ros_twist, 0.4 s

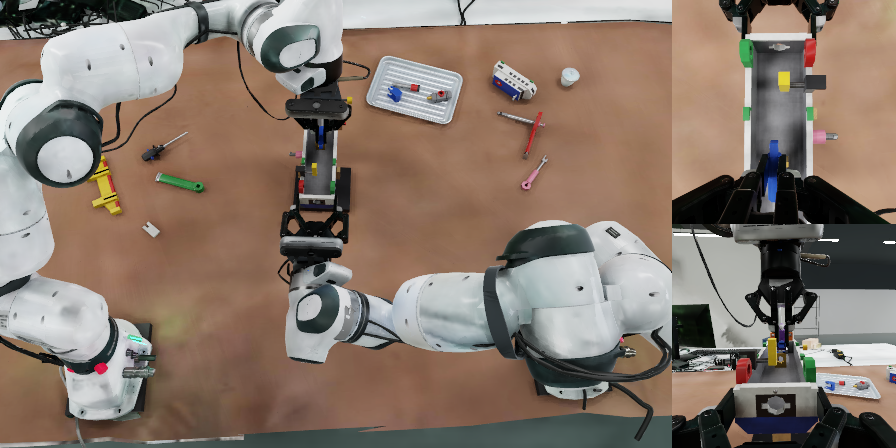R 263 35 235, 100 -8 1, -8 -100 0, 77. L 398 21 271, -20 1 -98, 8 100 0, 13. Camera -271 20 1221, 43 -2 -90, -4 -100 0

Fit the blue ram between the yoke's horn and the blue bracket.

right_twist: {linear: {x: 0.000, y: 0.000, z: 0.000}, angular: {x: 0.00, y: 0.00, z: 0.00}}
right_gripper: {position: 0.037}
left_twist: {linear: {x: 0.010, y: 0.000, z: -0.002}, angular: {x: 0.00, y: 0.00, z: 0.00}}
left_gripper: {position: 0.000}
